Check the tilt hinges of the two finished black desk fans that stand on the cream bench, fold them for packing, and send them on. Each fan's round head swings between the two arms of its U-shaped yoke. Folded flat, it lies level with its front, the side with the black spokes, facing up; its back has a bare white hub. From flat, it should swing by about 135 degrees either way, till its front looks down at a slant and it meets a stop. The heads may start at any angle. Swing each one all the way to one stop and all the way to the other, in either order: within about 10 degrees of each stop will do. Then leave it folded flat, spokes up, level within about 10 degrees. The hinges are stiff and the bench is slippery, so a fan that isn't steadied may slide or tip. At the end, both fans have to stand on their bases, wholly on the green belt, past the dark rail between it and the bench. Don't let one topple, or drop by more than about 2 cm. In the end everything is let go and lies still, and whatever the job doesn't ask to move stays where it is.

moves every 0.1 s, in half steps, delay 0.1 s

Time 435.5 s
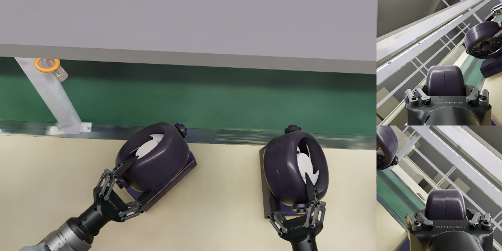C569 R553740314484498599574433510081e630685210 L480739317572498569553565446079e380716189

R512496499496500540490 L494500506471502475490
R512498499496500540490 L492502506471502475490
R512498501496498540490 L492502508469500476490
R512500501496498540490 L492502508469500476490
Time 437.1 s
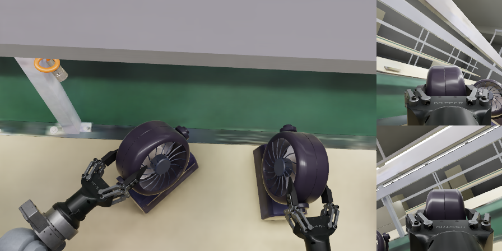C569 R563738315490488599587547514081e616701177 L472738325573499568560453435079e380717192

R520516501496504538490e464526466 L493512510469500474490
R520518501496504540490e456532460 L492512508469500476490
R522518501496504540490 L492512508471500475490
R522518501496502538490 L492512508471500473490
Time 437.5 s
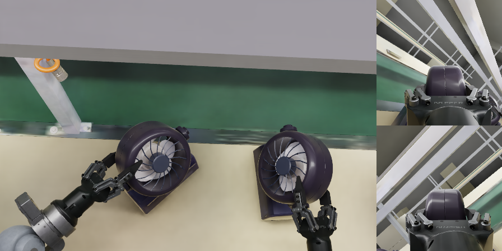C569 R565740315494488599570570513081e608706171 L471740326573500568548429448079e382719193

R518520501496502538490e444532459 L492514508471500473490
R518522501496502540490e427540450 L494514508471500473490
R524522499494506542490 L494514508471498473490e522518497
R522522499494504538490 L494514508471498473490e520516497
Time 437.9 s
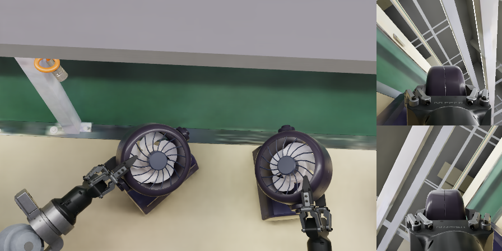C569 R566742315496488599549586512081e600711165 L470742327573500568534414463079e384721193

R516522499496502538490e457520478 L494514508471500473490
R514522499496502538490e453522478 L494514506471500473490
R518522501494506540490 L496512506471500473490
R518522501494504538490 L496512506471500473490e487494513
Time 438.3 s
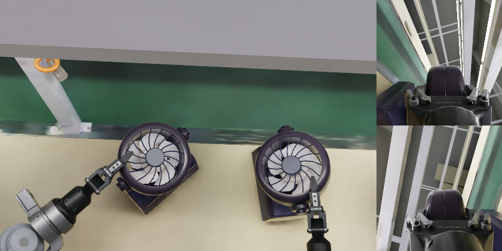C569 R568744315500490599519598510081e592715161 L469746328573500568513402486079e387723193

R512524499496502538490 L496510506471500473490e475486517
R512518499497504522522 L500506504485500485525
R512512501496504506522 L502500502496500496525
R512510501496502498519 L500498502500500500522
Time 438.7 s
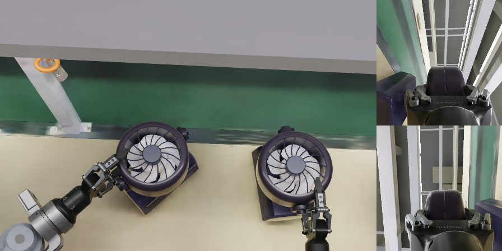C569 R568747314501491600501600508088e589716160 L469748328573500568501400499087e385722194

R508498504500502498507 L500490504502500500508
R508492506 L500488504
R508490506 L500490504
R506492504 L500490502
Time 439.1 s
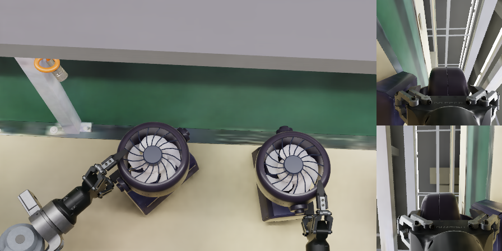C569 R569749314502493600502600507101e589716160 L469748328573501568501400499101e385722194

R502492504 L502492502
R501494476500498500500 L483492483
R499494450498496500500 L464492464
R486502431490490501500 L461498444e448442469
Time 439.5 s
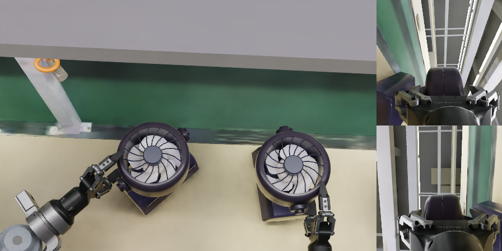C569 R570747310501493600502600507101e591712157 L465747325573500569501400498101e382719192

R474500429486486499500 L471500433e448436467
R479496451490490499500e512450463 L487504447
R467498472496496500500e487484475 L510504455
R457498484 L522498459
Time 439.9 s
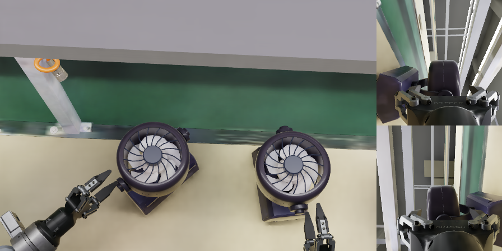C569 R565747301495499600503600501101e593704151 L462747315573500569502400498101e376710187

R463502488 L520500467e489482489
R486502495500500456500 L511500485532500530500e488488501
R498502498503500412500 L504500496565500561500
R498498498505498398500e510494501 L502496496576500570500
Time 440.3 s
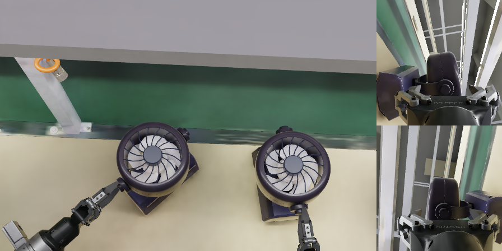C569 R561747299495500600535594502101e592704150 L464747312573500569524406475101e375708185

R498502500505498396500e488500491 L502498496576500570500
R508500500505502396500 L504498496576502570500
R506500498507502398500 L504500496576502570500
R502498498507502396500e447512473 L502498498576500570500e509504490
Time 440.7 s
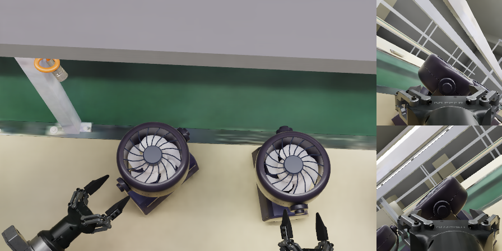C569 R560747299494500600590542506101e590704149 L464747312573500569562458434101e374707185

R504502498505502396500e428516466 L502498496576500570500e517510481
R510504497504504392500 L500498498576500568500
R510500499506504392500 L498498500576500570500
R508500500506502392500 L498498500576498570500
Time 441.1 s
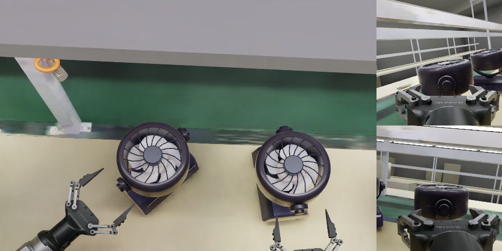C569 R560747299494500600594466506101e582706145 L464748311573501568564535431101e378710182

R506500498507502396500 L500496500576498568500e554532461
R506500498507502398500e478502491 L500496500578500570500
R502502498505502398500e486502495 L498496500580500572500
R506500500505504396500 L498496500582498576500
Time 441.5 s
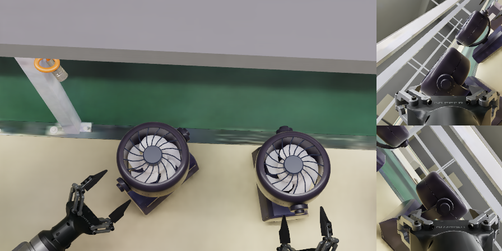C569 R560747299494500600550414503101e578707144 L464747311573500568537584460101e385714177

R502498498505502396500 L498496500586498578500e500496496
R482500501503500442500 L513496489557500551500e478484503
R470502504501498488500 L529498476525504523500e480484501
R468500506 L533502474
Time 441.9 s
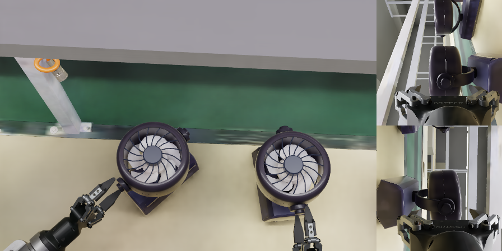C569 R558747300494500600498400500101e579707144 L466747310573500569499600502101e388715175

R478502505 L523502483
R480502503 L519500487
R484500503 L515502489e494494498
R486500503 L513502489e492492498
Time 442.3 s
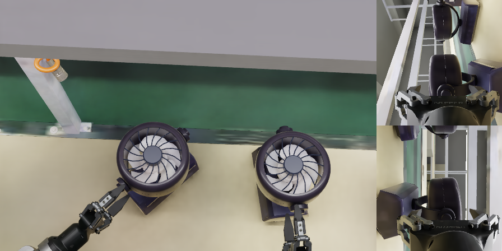C569 R554747300494500600498400500101e577709145 L470747308573500568498600502101e388715174

R488498503 L511502489
R488500503 L511500489
R488500503 L511502489
R492500502 L510502491
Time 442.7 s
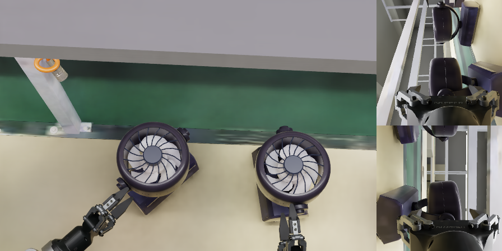C569 R552747301494500600498400499101e576709145 L471747307573500568498600502101e387714174

L506502496
L502502498
L502502498
L502502498
L502502498
L502502498
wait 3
R491502518500494496500 L519502511
R482504537499488490500 L539502522500502500500
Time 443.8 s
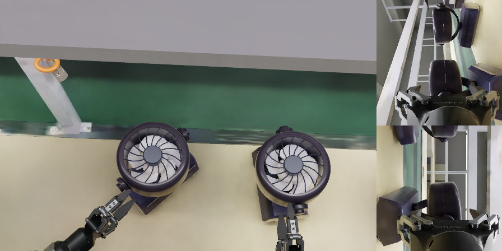C569 R551747301494500600498400500101e576711146 L473747306573500568498600502101e388715174

R484502549502490492500 L546498532
R488502549500494496500 L540502534
R492504538 L531502528
R496500530 L523502523
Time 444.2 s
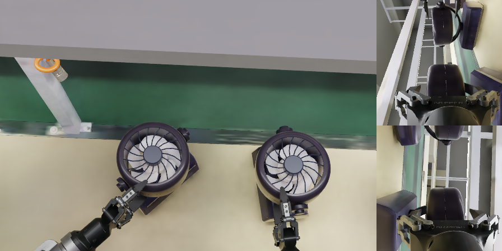C569 R548747310489500599494400499101e578716152 L481747311574500568499600502101e392720178

R497504514500500500460 L509502514500500500460
R498502504500500500460 L500502506500500500460
R500506498500500500460 L498502502498500500460
R500500500502500500460 L498498502500500498460
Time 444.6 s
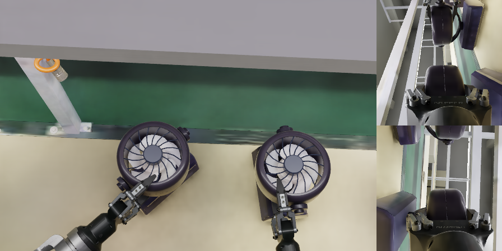C569 R547748313488500599493400500079e578718155 L484748313574500568498600501078e394723180

R500500500500500500460 L498498502500500500460
R502500500500500500460 L500498502500500500460
R502498500499500516490 L500498502487500489490
R500496500498500532490 L498496502477500477490
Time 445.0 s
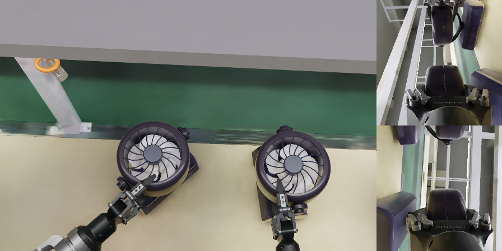C569 R548747313489500599498400499079e578718155 L483747314574500568502600498079e394723180

R500494500494500538490 L500494500473500475490
R500494498494498538490 L498494502471500475490
R502494496494500538490 L498494500471500475490e484492507
R504494496494500538490 L498494500471500475490e478490509
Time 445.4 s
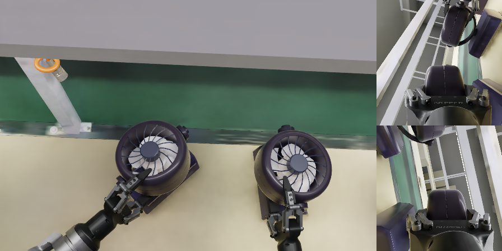C569 R548745314488499599522402502079e576719154 L483745314574499568519596481079e394723180

R504494498494500538490 L498496500471500475490
R506496498494500538490 L496496502471500475490
R506496498492498538490 L494496504471500475490
R506496498492498538490 L492498506473500477490
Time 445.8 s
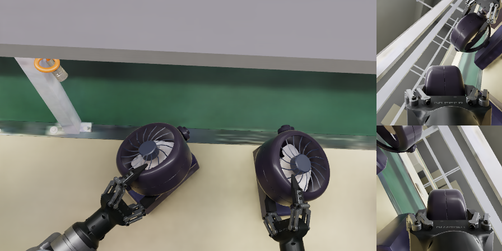C569 R549742314488499599552415505079e574718153 L483742315574499567539583459079e391721182

R508498498494500538490 L492498506471500477490e481492513
R506498498494500538490 L492498506471500475490e479490513
R508498498494500538490e504496498 L494500504471500475490
R508500498494500538490e508494498 L494502504471500475490
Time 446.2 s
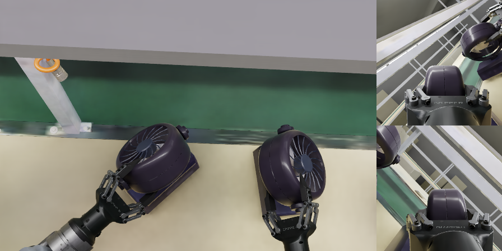C569 R551740314489499599574433507079e573718152 L481740316574498568553564444079e388720184

R508500498494498538490 L492502506471500477490
R508502498492498538490 L490502509471500477490
R510504497492498536490 L490504509471500475490
R510504497494498536490 L490504507471502475490
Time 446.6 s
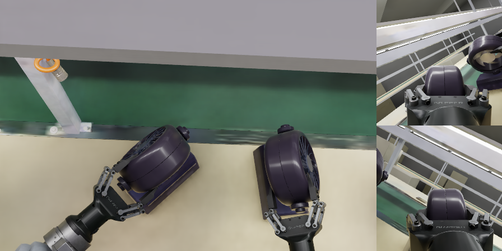C569 R553738314489499599588454509079e573718152 L480738318574499568561544434079e387720185

R510506497494498536490 L490506509471500475490
R510506497494498538490 L490506509471500477490
R510508497494498538490 L490508509469500476490
R510508497492498536490 L488508509469500476490
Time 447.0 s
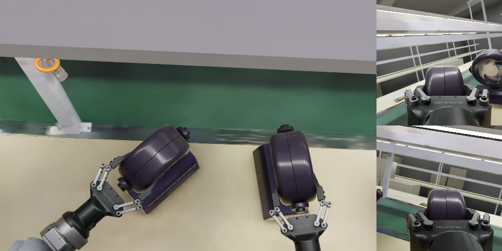C569 R556737314489498599598481511079e573718152 L478737319574498568567517428078e386720186

R510510497492500536490 L490510509471500477490
R510510497492500538490 L490510509471502477490
R512512497494498538490 L490512509471502475490
R512512499494498538490 L490512509471500475490e514512499
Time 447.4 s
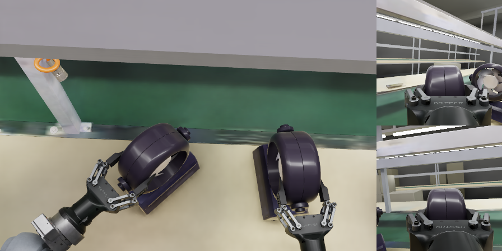C569 R558737315488499599598513512079e573718152 L476737322574499567567486427078e386721188

R512514499494500538490 L490514509469500476490e518512497
R512516499494500536490 L490514509469500476490
R512516499492500538490 L490516509471500475490
R512518499492498538490 L490516507471500475490
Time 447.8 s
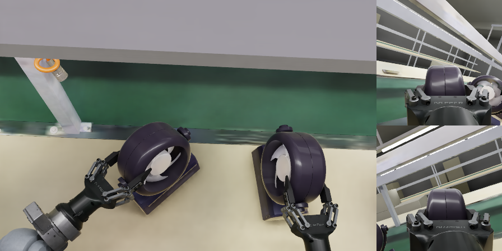C569 R561738315489499599591540511079e573718152 L475738324574499567561460432078e389723188

R510518499494498536490e506500502 L490516507471500475490
R510518499494500534490 L492516506471500477490
R506518498495500522490 L494514504481500485490
R506518498495500522490 L494514504481500485490
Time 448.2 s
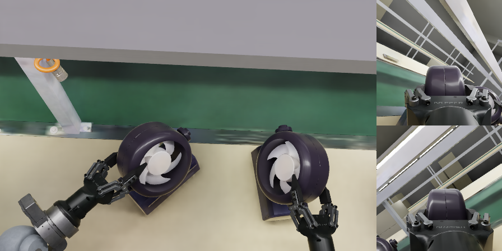C569 R563739315488498599579560510079e573719152 L473739325574499567554440441078e391724189

R508520500494500530490 L494518504475500479490
R506518500493500524490 L496516502481500485490
R502516498496500508490e508498502 L498512500492500494490
R502514498e512496499 L498510498
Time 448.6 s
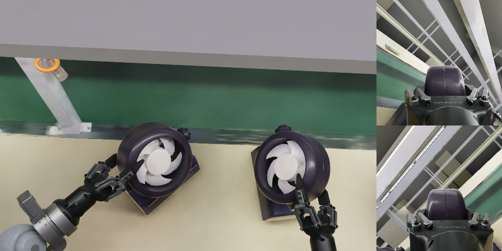C569 R564740315489498599569571509079e572719153 L473740326574499567547429448078e392725189

R500512498 L500510498
R502512498 L500510498
R502514498 L500510498
R502512498 L500510498
R502512498 L500508498
R502512498 L500508498
R502512498 L500508498
R502512498 L500508500
R502512498 L500508500
R502512498 L500508498
R502512498 L500508498
R496508496499500484490 L502504496511500511490
R492504496500500468490 L506500492523500523490
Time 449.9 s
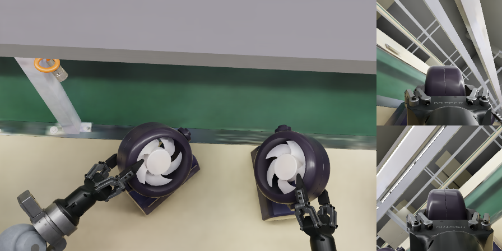C569 R564740315489498599571570510079e573719153 L473740326574499567547430447078e392725189

R490504497500500460490 L505500490530500531490
R490504495502500460490 L505500490530498531490
R490504495502500462490 L507502490528498529490
R490506495502500462490 L507502490528500529490
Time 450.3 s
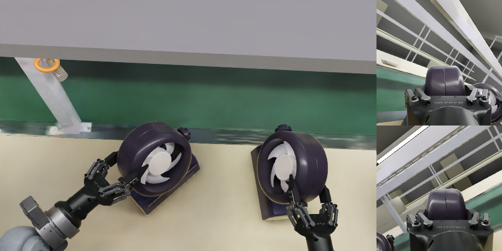C569 R561738315488498599587547511079e575718153 L474738324574498567559452435078e390724188

R490506495502500460490 L507504488528500529490
R490508495502500460490 L507504488528500529490
R490508495502502460490 L507506488528500529490
R490508495502502462490 L507506488528500529490
